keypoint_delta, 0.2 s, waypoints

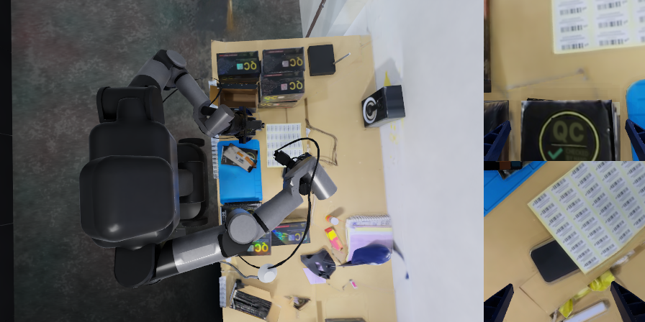R 205 997 44, -5 99 16, 58 -10 81, 85. L 32 1131 247, 47 87 12, -1 15 -99, 100. Camera 1174, 0 100 7, 100 0 0

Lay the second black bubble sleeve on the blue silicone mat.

R500500500497500496503500504 L500513501500502497500499505
